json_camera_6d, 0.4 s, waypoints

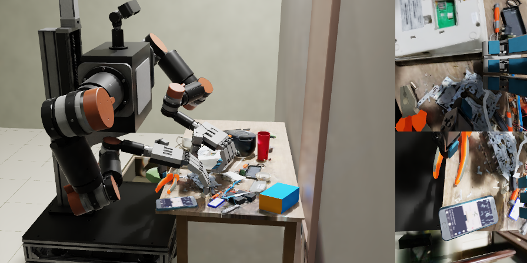R -91 189 1828, -14 90 41, -80 -34 49, 141, tips -102 -34 149, -162 -198 129, -136 -220 124, -106 -237 123. L 39 147 1938, -22 84 50, 97 18 13, 36, tips -102 64 136, -98 114 134, -72 130 133, -42 139 125. Camera 864, 0 -94 -34
{"right": {"position": [-0.091, 0.189, 1.828], "rotation": [-0.580, 0.264, -0.770, -0.803, -0.344, 0.487], "gripper": 0.141, "thumb": [-0.102, -0.034, 0.149], "index": [-0.162, -0.198, 0.129], "middle": [-0.136, -0.220, 0.124], "ring": [-0.106, -0.237, 0.123]}, "left": {"position": [0.039, 0.147, 1.938], "rotation": [-0.018, -0.518, 0.855, 0.975, 0.181, 0.130], "gripper": 0.036, "thumb": [-0.102, 0.064, 0.136], "index": [-0.098, 0.114, 0.134], "middle": [-0.072, 0.130, 0.133], "ring": [-0.042, 0.139, 0.125]}}

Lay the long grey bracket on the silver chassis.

{"right": {"position": [-0.096, 0.191, 1.831], "rotation": [-0.591, 0.257, -0.765, -0.795, -0.345, 0.499], "gripper": 0.141, "thumb": [-0.101, -0.035, 0.149], "index": [-0.162, -0.197, 0.129], "middle": [-0.135, -0.220, 0.124], "ring": [-0.105, -0.237, 0.123]}, "left": {"position": [0.035, 0.149, 1.938], "rotation": [-0.004, -0.526, 0.850, 0.975, 0.186, 0.120], "gripper": 0.040, "thumb": [-0.102, 0.065, 0.136], "index": [-0.098, 0.114, 0.134], "middle": [-0.072, 0.130, 0.133], "ring": [-0.042, 0.139, 0.125]}}
